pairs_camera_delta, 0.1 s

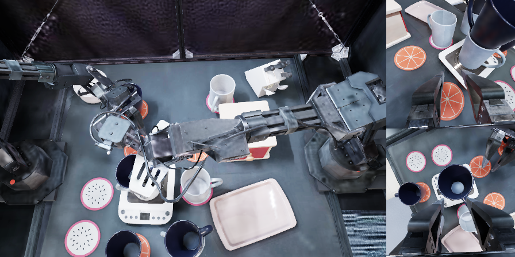R -111 87 617, -43 30 85, 34 -82 47, 37. L -153 26 796, 62 77 17, -63 61 -49, 28. Camera 839, -2 -45 -89

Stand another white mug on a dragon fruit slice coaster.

R: position x=-1 y=-10 z=+19 rotation rx=+1.0 ry=+0.9 rz=-0.4 grip=+1 | L: position x=-31 y=+31 z=-14 rotation rx=-2.4 ry=-0.2 rz=+2.9 grip=+1
